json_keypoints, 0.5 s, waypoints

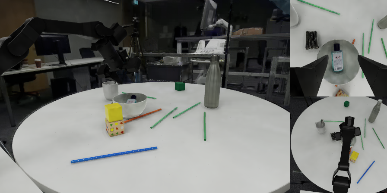R 593 -25 158, 57 -2 -82, 26 -95 20, 62. Camera 52 -571 313, 74 61 -28, 63 -78 -3
{"arm": {"points": [524.9, -22.3, 257.0, 582.7, 13.9, 150.0, 603.7, -63.7, 166.6]}}

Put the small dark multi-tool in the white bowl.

{"arm": {"points": [560.3, 126.0, 167.1, 638.9, 174.2, 79.8, 646.7, 91.7, 80.7]}}
